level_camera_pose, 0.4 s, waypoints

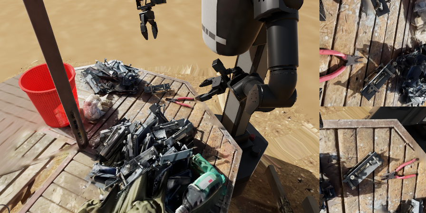R -48 633 1284, 18 88 -44, -46 -32 -83, 92. L 196 777 971, -72 61 32, 33 -10 94, 92. Camera 892, 0 67 74, 100 0 0
R488658571518588456454468417092 L549694493428561532533490594092

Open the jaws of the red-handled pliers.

done
